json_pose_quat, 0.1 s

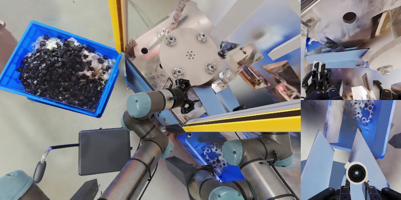R 303 -537 687, 8 -6 -100, -61 79 -9, 25. L 440 -347 803, 6 -88 -47, 98 -3 18, 58. Camera 349 -40 1422, 17 -17 -97, -24 -96 13
{"right": {"position": [0.303, -0.537, 0.687], "rotation": [0.028, -0.325, 0.945, -0.041], "gripper": 0.025}, "left": {"position": [0.440, -0.347, 0.803], "rotation": [0.410, 0.645, 0.564, -0.312], "gripper": 0.058}}

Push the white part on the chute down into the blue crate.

{"right": {"position": [0.263, -0.555, 0.677], "rotation": [0.025, -0.326, 0.945, -0.022]}, "left": {"rotation": [0.411, 0.645, 0.563, -0.312]}}
